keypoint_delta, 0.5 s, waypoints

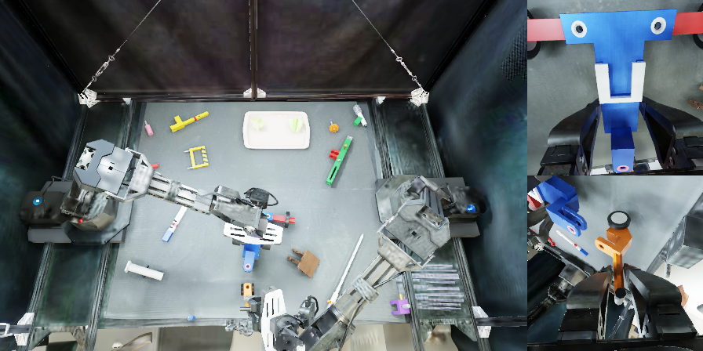R -25 882 53, -53 71 46, 2 56 -83, 11. L -16 943 214, 0 100 1, 99 0 -15, 44. Camera 974, 1 91 42, 100 -2 0

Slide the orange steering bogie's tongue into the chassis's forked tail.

R497504505502506493502494511 L501500501456500506543500493
